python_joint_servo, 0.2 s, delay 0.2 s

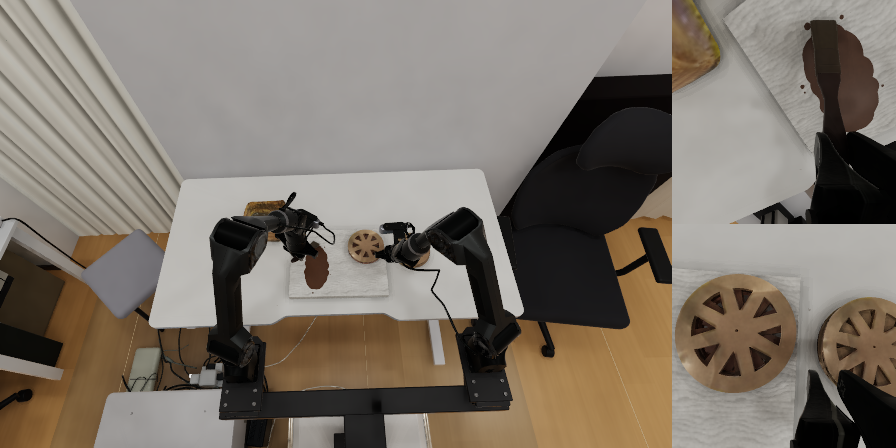R joints 35 126 -48 63 -17 -32, 334 -137 72, 43 2 -90, 4 -100 0, 22. L joints -24 117 -63 5 38 5, 317 176 126, -1 2 -100, -54 -84 -1, 20. Camera -189 45 1166, 51 1 -86, -3 -100 -3
right.servo_j([0.613, 2.193, -0.837, 1.092, -0.295, -0.566])
right.gripper.move(0.022)
left.servo_j([-0.418, 2.036, -1.094, 0.083, 0.664, 0.082])
left.gripper.move(0.020)

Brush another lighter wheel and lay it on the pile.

right.servo_j([0.525, 2.153, -0.731, 0.951, -0.356, -0.301])
right.gripper.move(0.021)
left.gripper.move(0.000)
